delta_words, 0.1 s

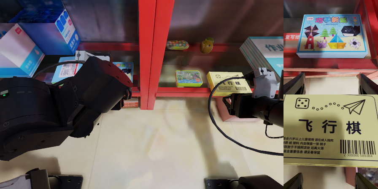R 318 360 201, 2 74 67, 100 -4 0, 61. L -102 298 210, 0 62 78, 100 1 -1, 63. Camera 375, 0 85 52, 100 0 0

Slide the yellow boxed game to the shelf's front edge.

R up 11 away 22 tipaway 1 cw 1 tipleft 2 close 1 L open 1
